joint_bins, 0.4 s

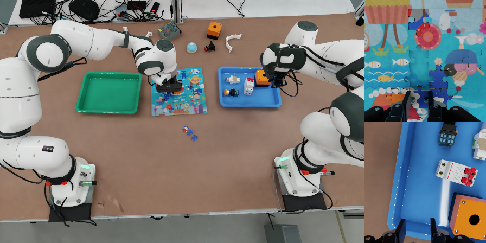R joints -36 -24 52 -157 30 137 -107, 370 -449 152, 0 0 -100, 99 14 0, 36. L joints -6 50 -46 -105 47 133 103, 425 62 24, -1 0 -100, -2 100 0, 26. Camera -233 9 1076, 41 0 -91, -4 -100 -1

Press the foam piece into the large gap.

128 128 128 128 128 128 128 103 127 128 129 128 128 128 128 43
